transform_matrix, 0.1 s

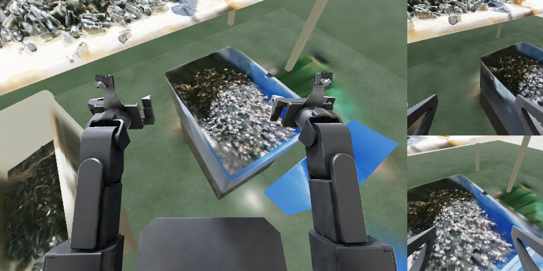R 557 -220 -7, 93 3 -38, 2 -100 -3, 99. L 550 225 0, 94 0 -35, 1 -100 1, 99. Base. Camera 220 24 381, 50 0 -87, 0 -100 -1
right matrix: 0.376 0.016 0.926 0.557 -0.018 -1.000 0.025 -0.220 0.926 -0.026 -0.376 -0.007; gripper: 0.099
left matrix: 0.354 0.006 0.935 0.550 0.015 -1.000 0.001 0.225 0.935 0.014 -0.354 0.000; gripper: 0.099
base: 0.000 0.000 0.000

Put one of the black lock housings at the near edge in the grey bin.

right gripper: 0.100
base: 0.009 0.003 -0.006
